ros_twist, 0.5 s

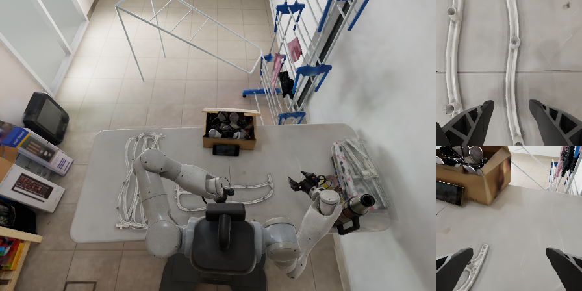R 358 -407 176, 77 31 -56, 37 -93 -1, 82. L 258 -24 68, 2 -31 -95, -100 -5 0, 41. Camera -118 38 1333, 50 -2 -87, 0 -100 2

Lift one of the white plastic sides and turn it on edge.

right_twist: {linear: {x: 0.000, y: 0.000, z: 0.000}, angular: {x: 0.00, y: 0.00, z: 0.00}}
right_gripper: {position: 0.082}
left_twist: {linear: {x: 0.005, y: -0.025, z: -0.086}, angular: {x: -0.02, y: -0.02, z: 0.00}}
left_gripper: {position: 0.040}
